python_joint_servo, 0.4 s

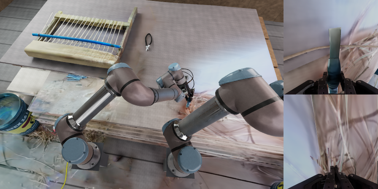R joints 25 -65 92 -106 -81 -139, 401 -727 204, 7 25 -97, -96 29 1, 3. L joints 38 -29 69 -145 -129 -212, 469 -390 51, -39 -53 -75, -29 -71 64, 31. Camera -82 -45 1107, 47 2 -88, 7 -100 1
right.servo_j([0.431, -1.130, 1.613, -1.855, -1.408, -2.421])
right.gripper.move(0.003)
left.servo_j([0.655, -0.498, 1.207, -2.527, -2.250, -3.696])
left.gripper.move(0.031)

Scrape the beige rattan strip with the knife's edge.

right.servo_j([0.430, -1.128, 1.609, -1.852, -1.410, -2.418])
right.gripper.move(0.000)
left.servo_j([0.655, -0.499, 1.207, -2.526, -2.250, -3.696])
left.gripper.move(0.000)
